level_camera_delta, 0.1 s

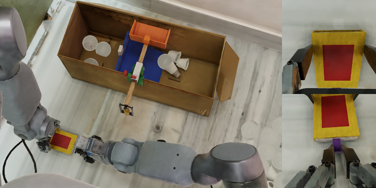R -226 1198 179, -63 75 20, 30 -1 95, 11. L -316 1197 207, -3 100 0, 31 1 95, 72. Camera 1211, 0 95 30, 100 0 0

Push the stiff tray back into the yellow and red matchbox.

R495499502500501501489 L500500500500500500489
